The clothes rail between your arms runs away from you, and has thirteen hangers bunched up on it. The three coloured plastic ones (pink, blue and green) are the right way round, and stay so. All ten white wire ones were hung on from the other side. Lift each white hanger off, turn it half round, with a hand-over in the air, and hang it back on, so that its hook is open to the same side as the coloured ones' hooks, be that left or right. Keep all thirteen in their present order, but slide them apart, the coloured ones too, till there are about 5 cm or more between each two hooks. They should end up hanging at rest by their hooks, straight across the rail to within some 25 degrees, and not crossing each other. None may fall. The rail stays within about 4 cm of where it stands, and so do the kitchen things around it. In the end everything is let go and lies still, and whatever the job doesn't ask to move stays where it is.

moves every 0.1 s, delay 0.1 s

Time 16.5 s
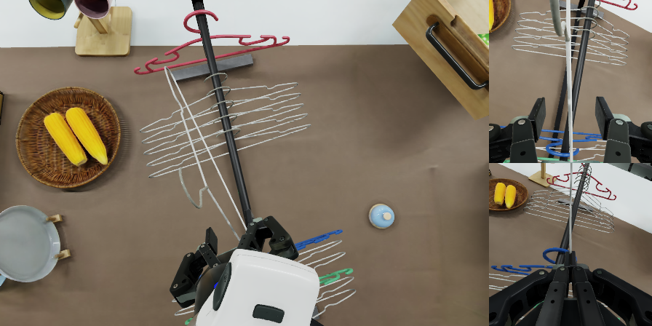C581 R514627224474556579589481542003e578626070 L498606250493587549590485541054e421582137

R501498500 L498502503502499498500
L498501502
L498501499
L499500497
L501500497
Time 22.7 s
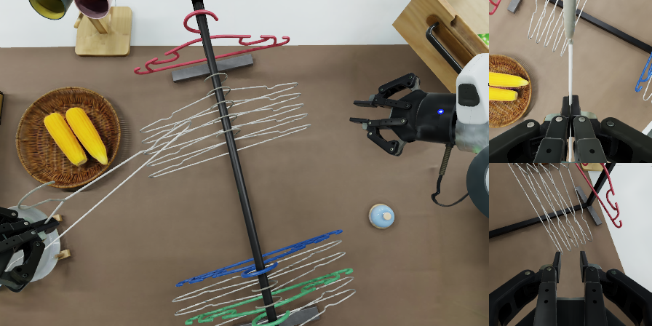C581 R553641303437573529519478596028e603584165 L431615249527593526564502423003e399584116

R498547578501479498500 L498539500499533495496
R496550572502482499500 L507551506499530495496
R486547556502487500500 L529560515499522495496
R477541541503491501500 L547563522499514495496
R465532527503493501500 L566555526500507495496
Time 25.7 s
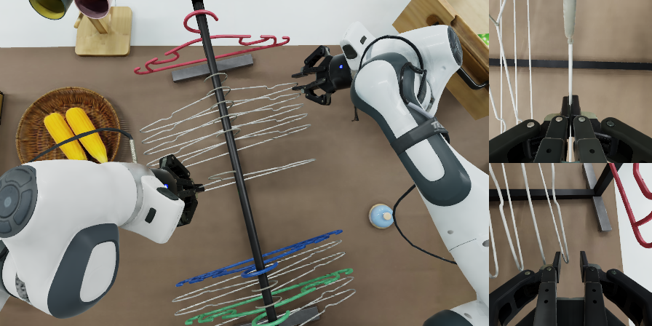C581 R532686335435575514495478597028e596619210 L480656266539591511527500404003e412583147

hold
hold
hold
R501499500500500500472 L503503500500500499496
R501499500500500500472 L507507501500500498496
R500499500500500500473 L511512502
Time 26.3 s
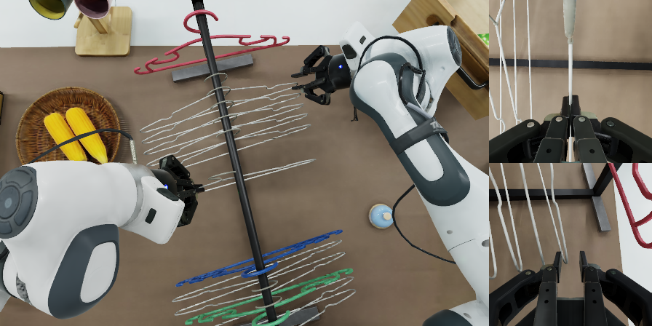C581 R532686335435575514496478597019e596620210 L480656266539591511527500404003e412583147

R500500500500500500488 L514515503500501497496
L515516505
L515516507
L513516507
L511516507
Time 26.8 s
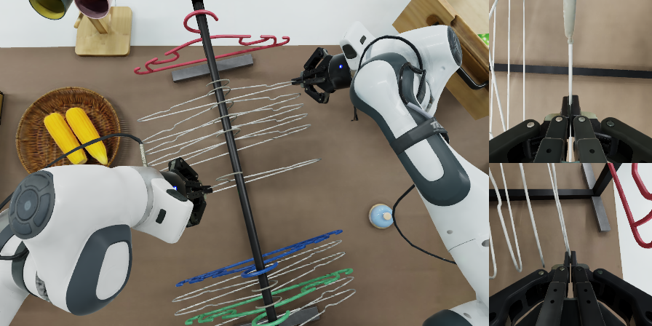C581 R532686335435575514496478597004e596620210 L484661266542590511529498404003e413583148

R501495499 L509516506
R501491500 L507516505
R502487500 L506516505
R503484499 L505516504
R503483497 L505512504
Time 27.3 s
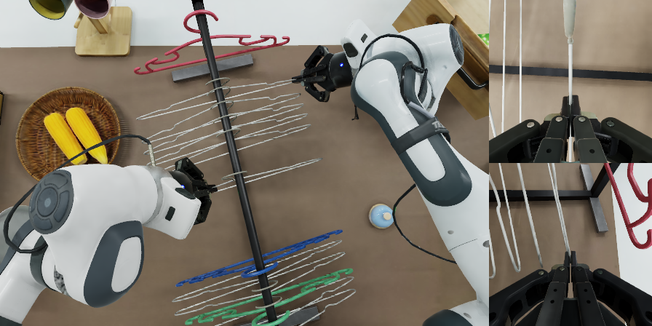C581 R532684336435574515496476597004e596620210 L485666266542590511529498404003e415583150

R503483496 L505508503
R503486494 L505505503
R503490492497499500497 L505503503
R503494492497499499497 L505503503
R502496491497499499497 L504503503
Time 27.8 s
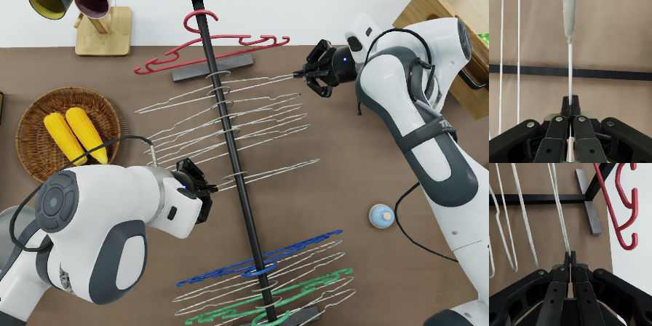C581 R533681338434574516497475597004e596620210 L486667267542590511529498404003e416583151

R502496491497499499497 L503503504
R502496491497499499497 L502502504
R502496493 L500501504
R503497495 L499499504
R502499497 L499498503
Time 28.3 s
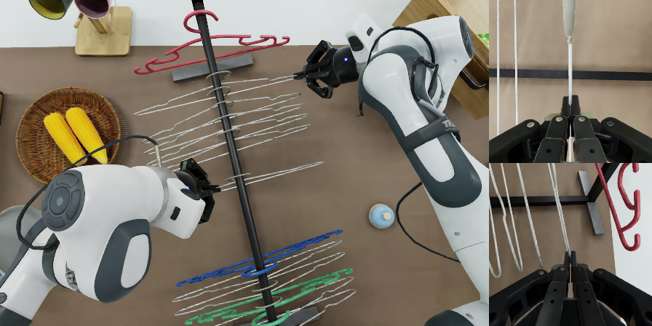C581 R533680336434574514496478597004e596619209 L487669267542590511526499404003e416584151

R502500498 L500498502
R501502499
R500502499
R500502499
hold
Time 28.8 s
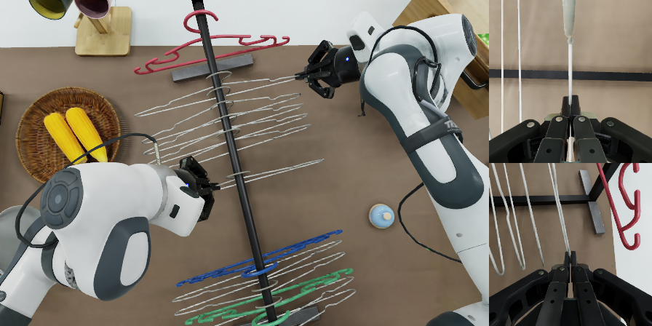C581 R533679336435575514496478597004e596619209 L487668268542590511526500404003e416584152

hold
hold
hold
hold
hold
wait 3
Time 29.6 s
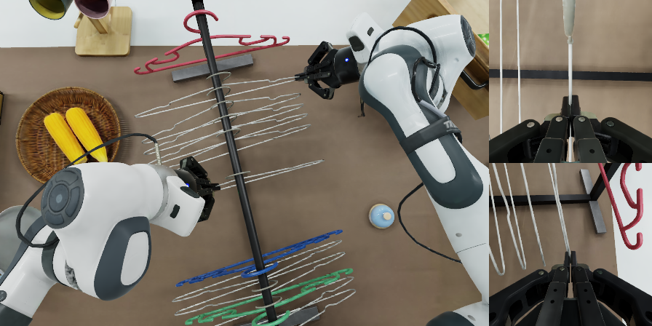C581 R533680335435575513496479598004e596619209 L487668267542590511526499403003e416584152

hold
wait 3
R504496503 L500499500500499500514
R509492504 L500499500500499500514
R516488506 L500499500500499500514
R521484508
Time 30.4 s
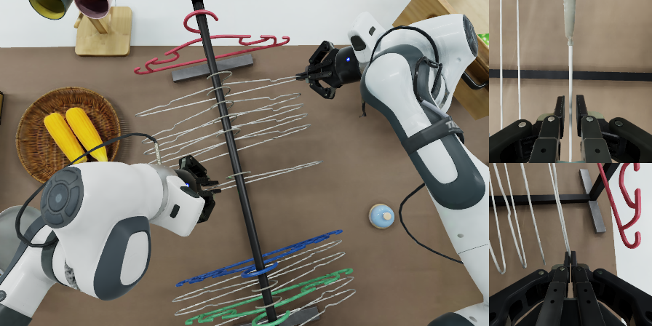C581 R535679336435575514496478597004e597618209 L487668268542590511526499403016e416584152

R527476509502500497497 L496494499
R529470509503500495497 L493487498
R535462508504501493497 L487475496
R539456505504502491497 L482465494
R551452501503504491497 L475453492
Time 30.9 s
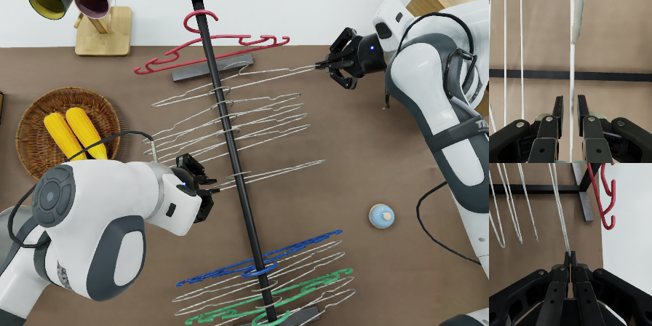C581 R546670339440578519496473596004e599615207 L486664268543590510527498404017e415583150

R560449498502505491497 L470446490
R569452490500507493497 L464437484500493502500
R573456483497509494497 L460431478501486502500
R571458474494510496497 L461434473501477502500
R567460466492511498497 L463439469501472501500
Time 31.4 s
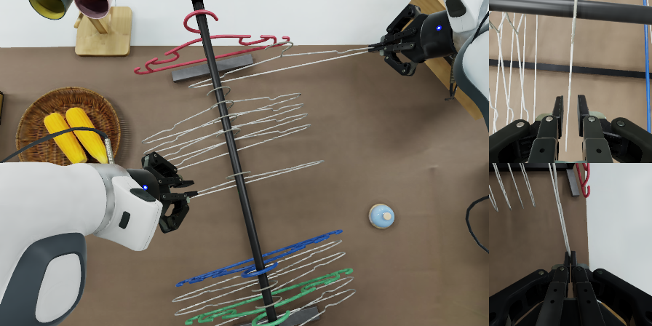C581 R571650339451583527502470595004e605607201 L476642264543589514535498406017e409582141

R558455459492512500497 L468450467501469501537
R551450455491513501497 L472460467502467501537
R532447445491516502497 L476468469502467501535
R516445438491519503497 L479472472502466501522
R492455430493523505497 L482474476502466500510
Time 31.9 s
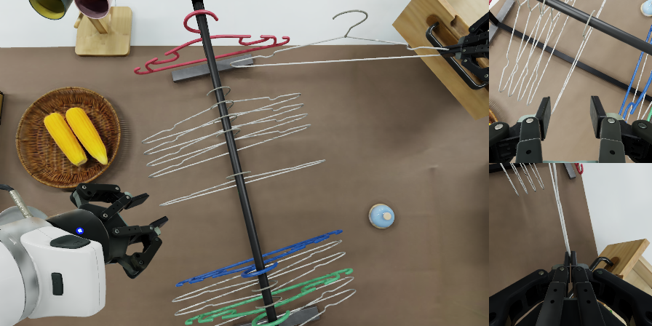C581 R595628324456585529522479595004e609594185 L466618253535588532571497430054e403583122

R474464423494526508497 L483475479502466500500
R460482419497529509497 L491476483502466500500
R452497417500530508497 L498476486502465500500
R446515415502528507497 L510476490502465501500
R442535412501526505497 L519475494502465501500
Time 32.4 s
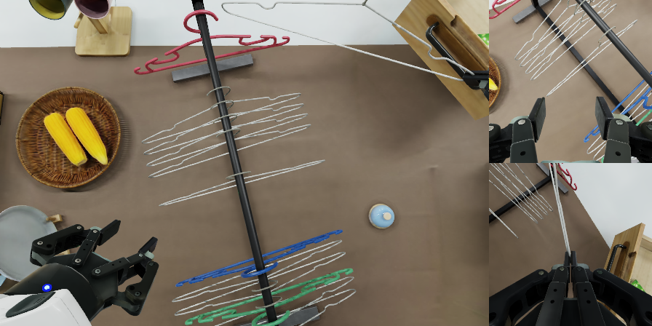C581 R584610303459580543552482583004e606581157 L465609245522587543592496462054e404585112

R442552413501524503497 L528474498502465500500
R443556417502523502497 L535473502502466500500
R445543424505522500497 L541474506502466500500
R446521429509521499497 L546473509502466499500
R447505432510521498497 L551473511502466498500
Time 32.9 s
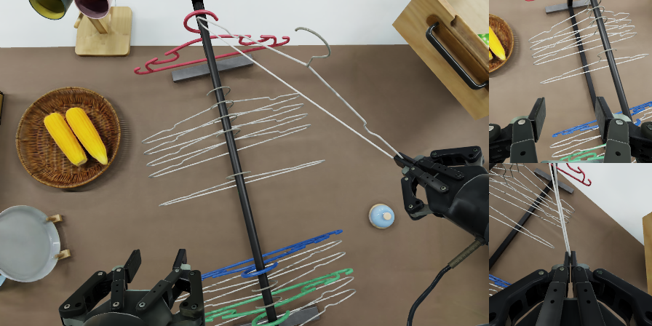C581 R561623273470577556574483564004e600581120 L478600240501587550600496505054e414584115

R448497433510521498497 L555472512502466498500
R449495437510522497497 L555473514502468497500
R448494440510522496497 L556474516502471495500
R446496442510521496497 L542488523501479493500
R445497443509520496497 L530503528499487492500
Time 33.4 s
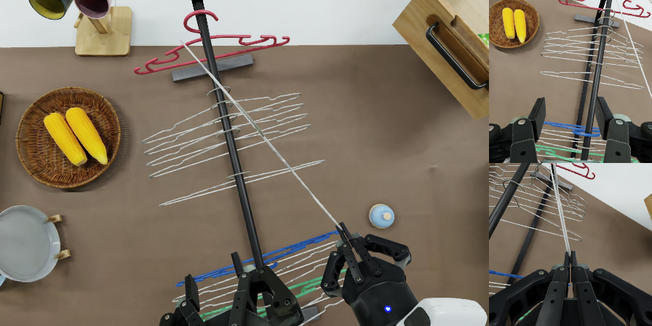C581 R538627247487572568587475543004e591594094 L495592238477584550589497545054e423583138

R448496448507518496497 L516520531498493493500
R451494453507516496497 L507526527499497496500
R459490466505513497497 L503524521
R465487477504509498497 L502521516503500499500
R475485490502505500497 L501520513503501499500
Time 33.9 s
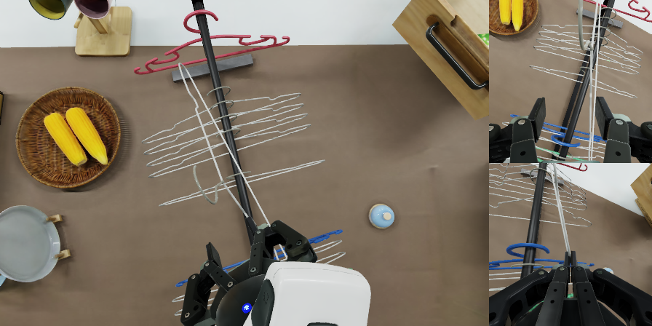C581 R523631227505566575592468522004e583610079 L499599247478587544584494553054e426585152

R480485497 L499520512503501500500
R483486500 L497519512504501500500
R483487500 L497517511504501500500
R482487500 L497512508504501500500
R481487499 L498507504504501500500
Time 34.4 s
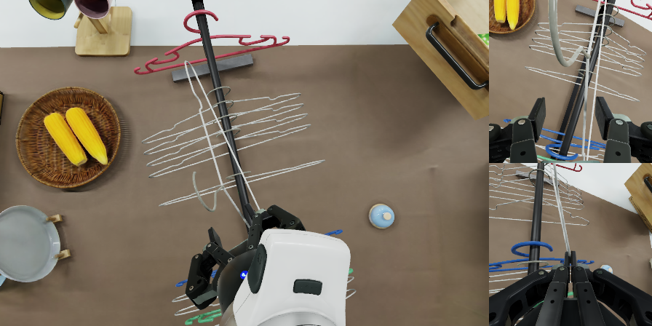C581 R522630226509565576593467517004e580613077 L498606251478587544584494554053e425585152

R481488499 L500503503504501500500
R482490500 L501501502504501500500
R486493500 L501500502504501499500
R491496500 L501501503504501499500
R496498500 L500501502503501499500
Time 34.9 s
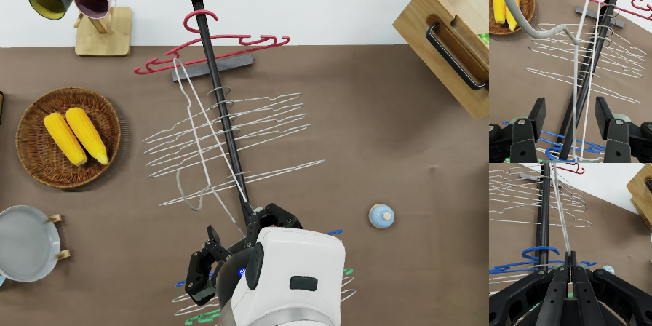C581 R518627225508565575593468518004e579612079 L498607251478587545584494553053e425585150

hold
hold
R502501499
R502500499
R502500499
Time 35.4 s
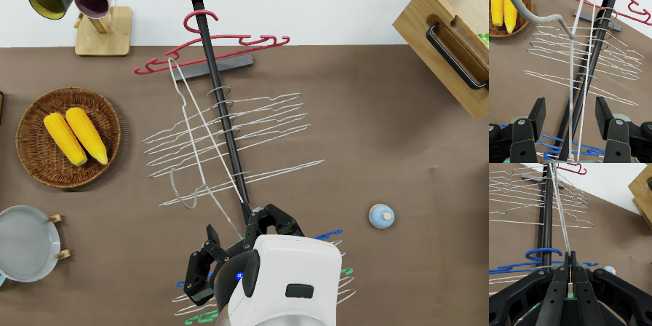C581 R517627226507566575593468519004e579611079 L498607252478585547584492553053e424584148

R502500499
R502501499
R502501499 L502500501
R502500499 L502500501
R502501499 L502500501
R502501499 L502498501499502500476
R502501499 L502497502500502499476
L502497502500502498460
L501497502500501499464
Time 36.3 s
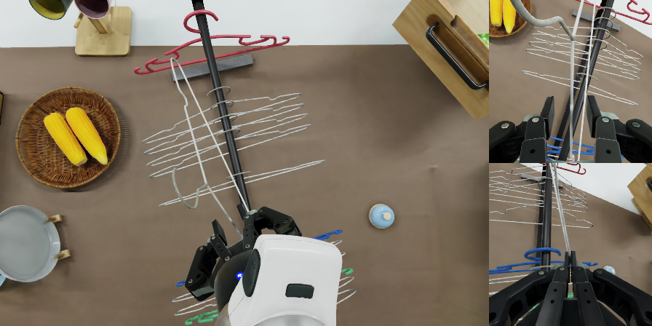C581 R518627226508566575593468519004e579611079 L498607252479586547585492552033e424584147

L499497501500501500470
L499497500500501500483
L499497499
L499497500
L499497500
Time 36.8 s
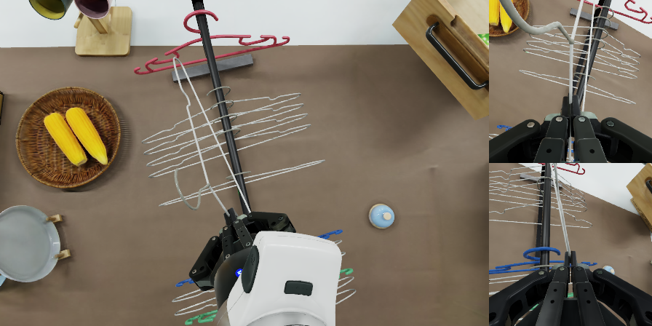C581 R518627225508565575593468518004e579612079 L498607252480586547585491552003e424584148

L499497500
L499497500
L499497500
L499498500
R500501500499500500516 L499498500
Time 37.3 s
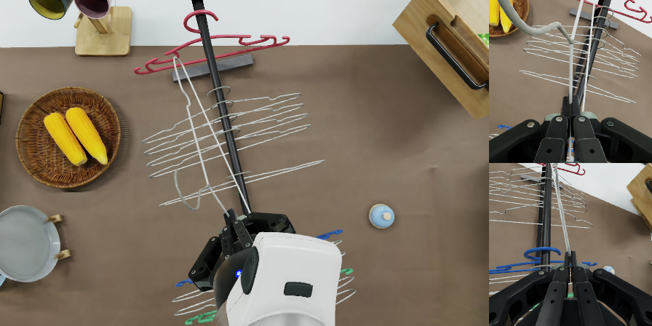C581 R518627225508565576593468518004e579612079 L498606252481586547585491551003e424584147

R500501500499500500516
R500501500499500500516
R500501500499500500505
L501502499
L501503500
